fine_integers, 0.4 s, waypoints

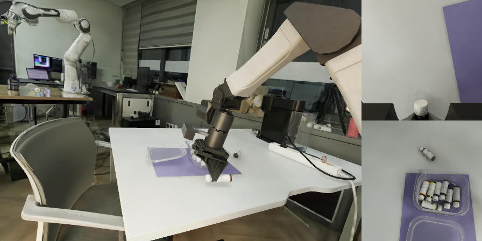R 372 106 42, 3 22 -98, 98 -19 -1, 21. Camera -80 371 307, 94 -28 -20, -26 -96 12
37199,10573,4216,-23037,-18935,-2450,2092

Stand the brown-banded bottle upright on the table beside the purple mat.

37364,11809,3104,-22703,-19043,-3086,1576
